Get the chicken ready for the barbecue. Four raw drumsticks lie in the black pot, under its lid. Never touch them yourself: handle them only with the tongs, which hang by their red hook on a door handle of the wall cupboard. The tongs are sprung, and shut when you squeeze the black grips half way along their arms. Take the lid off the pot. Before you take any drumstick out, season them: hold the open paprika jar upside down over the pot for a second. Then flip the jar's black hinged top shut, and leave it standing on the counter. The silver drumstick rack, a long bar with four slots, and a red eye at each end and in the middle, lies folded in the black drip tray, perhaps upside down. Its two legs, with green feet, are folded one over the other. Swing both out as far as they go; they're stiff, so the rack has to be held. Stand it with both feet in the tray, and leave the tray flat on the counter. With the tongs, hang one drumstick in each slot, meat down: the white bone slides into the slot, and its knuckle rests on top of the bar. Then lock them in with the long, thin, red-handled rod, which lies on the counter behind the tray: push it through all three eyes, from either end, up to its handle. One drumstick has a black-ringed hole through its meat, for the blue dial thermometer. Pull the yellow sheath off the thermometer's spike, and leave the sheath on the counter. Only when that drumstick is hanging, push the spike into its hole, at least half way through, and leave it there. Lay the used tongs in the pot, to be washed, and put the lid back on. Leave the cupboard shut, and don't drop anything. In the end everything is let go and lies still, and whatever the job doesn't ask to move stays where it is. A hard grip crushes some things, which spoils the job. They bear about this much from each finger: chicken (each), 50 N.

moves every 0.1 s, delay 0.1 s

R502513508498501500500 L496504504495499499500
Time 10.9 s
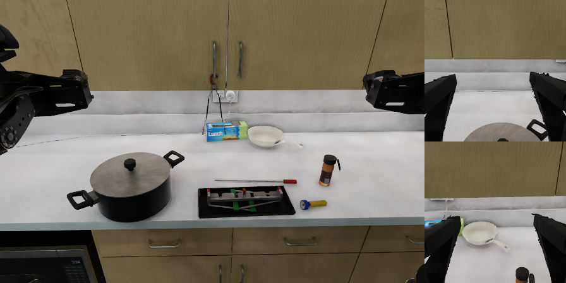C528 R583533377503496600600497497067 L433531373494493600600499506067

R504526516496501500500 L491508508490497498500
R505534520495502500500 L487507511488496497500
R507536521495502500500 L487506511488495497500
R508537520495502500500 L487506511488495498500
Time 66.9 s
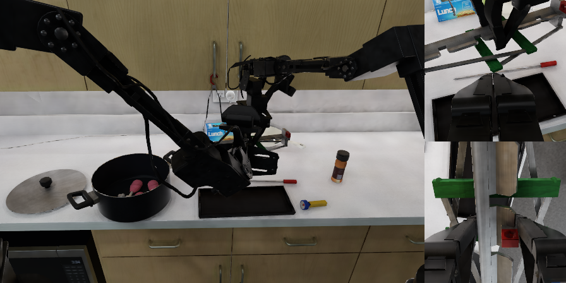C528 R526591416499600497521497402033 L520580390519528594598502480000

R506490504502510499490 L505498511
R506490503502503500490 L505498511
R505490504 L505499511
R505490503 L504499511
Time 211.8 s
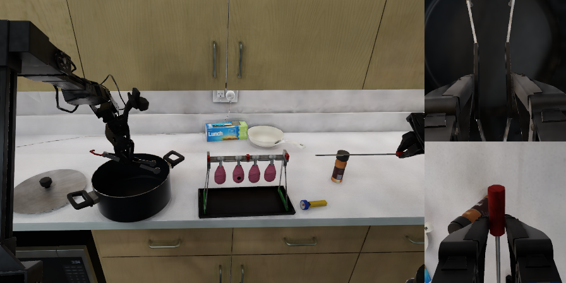C528 R643603422493588548505548413014 L438609423522596515545504411032

L501503511501496495500
L501502511501496496500
L501502511501496496500
L501499509501497497500
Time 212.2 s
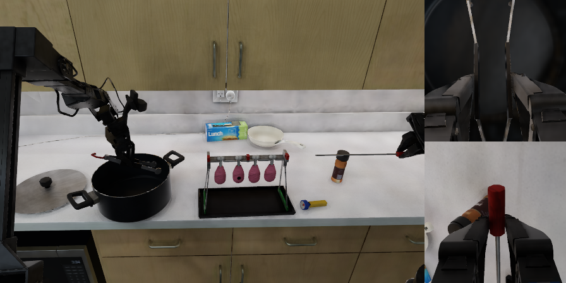C528 R643603422493588548505548413014 L438612425526596514549500413032

L501497508502499498500
L501496507
L500495507503499499500
L501496507
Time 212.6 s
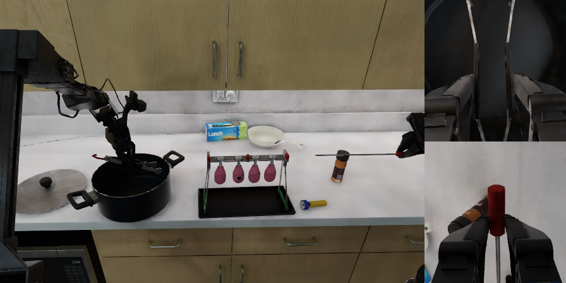C528 R643603422493588548505548413014 L439613425527595514550498414032

L500496507
L500496506
L500498503
L500499502
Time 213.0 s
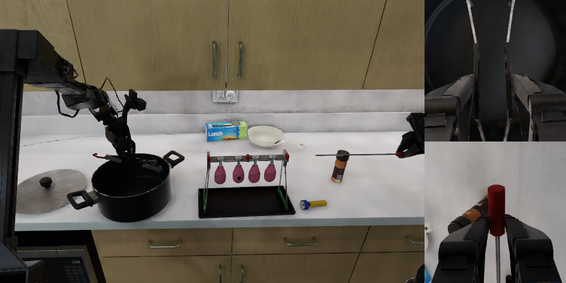C528 R643603422493588548505548413014 L439612427527595516551499414032

hold
hold
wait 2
L501514500501501498500
L501528501502501497500
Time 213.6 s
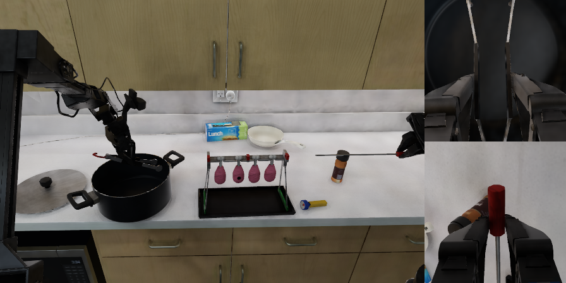C528 R643603422493588548505548413014 L439612427528595517551500414032

L500539498501500496500
L499543495500498495500
L500540494501499493500
L501535495502499491500
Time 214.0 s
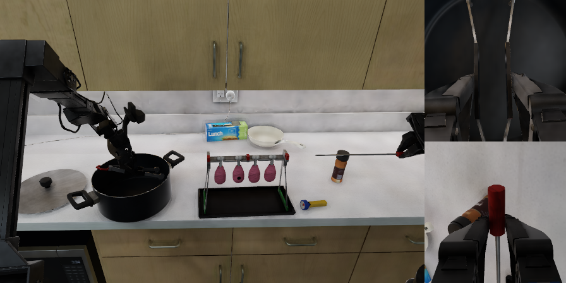C528 R643603422493588548505548413014 L439623428532592520550501413032

L501524495501499493500
L501521494501499493500
L502519495502499492500
L502520494502499492500
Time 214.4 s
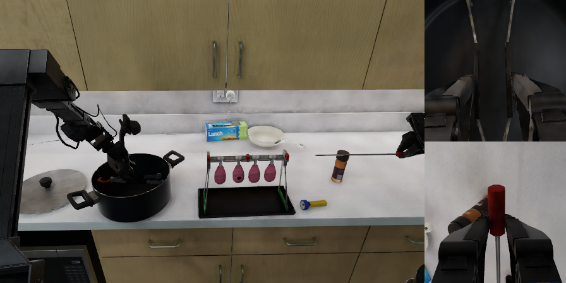C528 R643603422493588548505548413014 L439630429539589524550501413032

L501514494500498494500
L500512494500498495500
L501511495500499496500
L501512494501499496500
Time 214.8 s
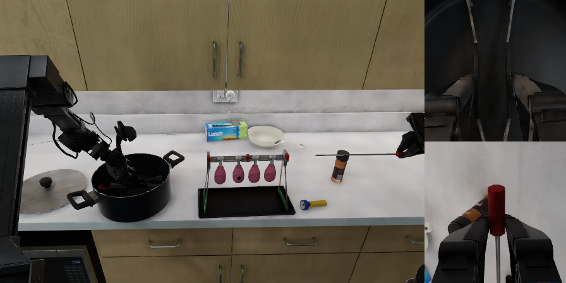C528 R643603422493588548505548413014 L439635429546585527550501414032

L500512494501499496500
L500513494500499495500
L500513494500499495500
L500509494499499496500
